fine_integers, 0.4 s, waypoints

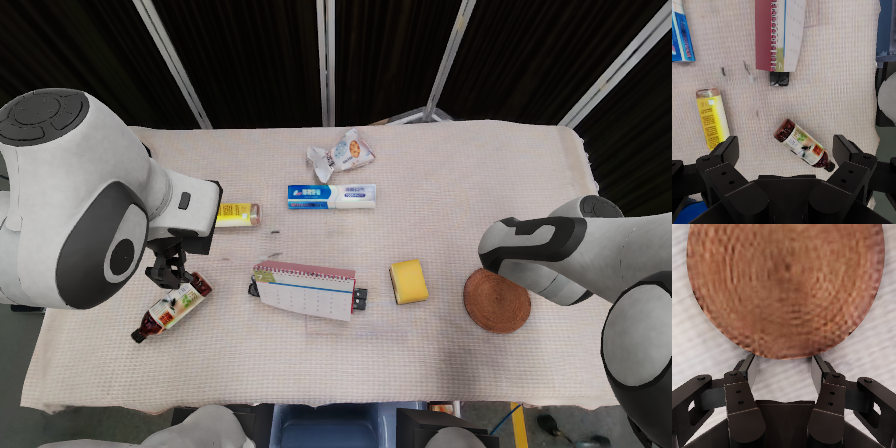R 423 -389 16, 1 0 -100, 37 93 0, 50. L 322 247 306, -2 1 -100, -100 0 2, 85. Camera 164 0 860, 37 4 -93, 8 -100 -1
42326,-38932,1647,5830,30748,20,4969,32171,24705,30550,22161,-22193,-311,8499

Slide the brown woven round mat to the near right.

37839,-36965,1975,5728,30790,272,4975,32169,24705,30548,22160,-22193,-312,8500
